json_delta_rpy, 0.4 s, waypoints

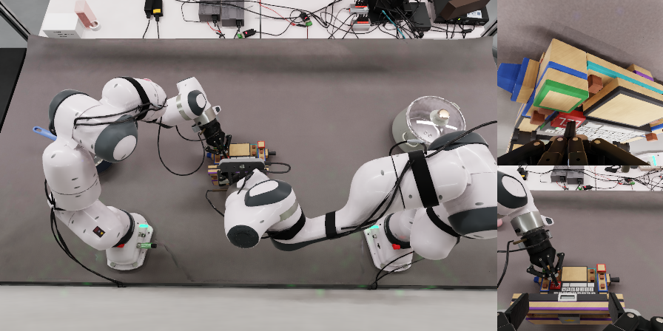R 165 59 329, 72 4 -69, 4 -100 -1, 89. L 302 139 68, -60 -39 -70, 54 -84 1, 1. Camera -154 26 1214, 34 1 -94, 1 -100 -1

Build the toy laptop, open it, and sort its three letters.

{"right": {"position": {"x": -0.8, "y": -3.4, "z": -0.8}, "rotation": {"roll": -0.8, "pitch": 0.5, "yaw": 0.0}}, "left": {"position": {"x": -5.0, "y": 3.0, "z": -13.0}, "rotation": {"roll": 0.6, "pitch": 0.6, "yaw": -0.2}, "grip": 0.00}}
